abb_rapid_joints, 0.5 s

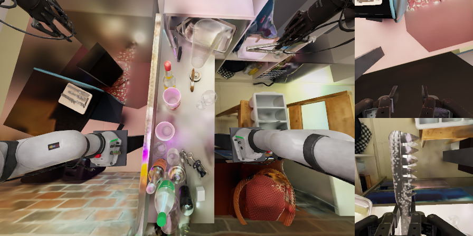R joints -1 -21 0 -133 5 113 93, 440 -461 517, 0 7 -100, -99 10 1, 21. L joints 14 -4 -8 -120 -10 110 -60, 509 495 488, -6 -16 -99, 94 -34 0, 42. Camera 58 22 905, 13 -3 -99, -2 -100 3
T_ROB_R: MoveAbsJ [-1.2,-20.5,0.5,-133.4,5.2,113.0,93.1], vmax, fine, tool0;
T_ROB_R: g_MoveTo 20.7;
T_ROB_L: MoveAbsJ [13.9,-3.9,-7.5,-119.5,-10.2,110.4,-59.9], vmax, fine, tool0;
T_ROB_L: g_MoveTo 41.6;

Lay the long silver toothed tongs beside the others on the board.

T_ROB_R: MoveAbsJ [5.8,-24.8,13.2,-132.1,12.1,110.6,112.5], vmax, fine, tool0;
T_ROB_R: g_MoveTo 0.0;
T_ROB_L: MoveAbsJ [6.3,-4.7,-16.2,-110.6,-13.7,104.1,-79.9], vmax, fine, tool0;
T_ROB_L: g_MoveTo 41.9;
